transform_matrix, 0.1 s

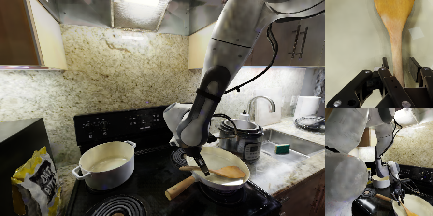R 474 -16 107, -19 -43 -89, -93 37 2, 38. Camera 100 381 536, 87 -43 -24, -45 -89 -3
matrix: -0.320 -0.929 -0.188 0.474 -0.825 0.371 -0.426 -0.016 0.465 0.019 -0.885 0.107; gripper: 0.038

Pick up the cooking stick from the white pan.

matrix: -0.344 -0.923 -0.173 0.476 -0.824 0.385 -0.415 -0.014 0.449 0.000 -0.893 0.098
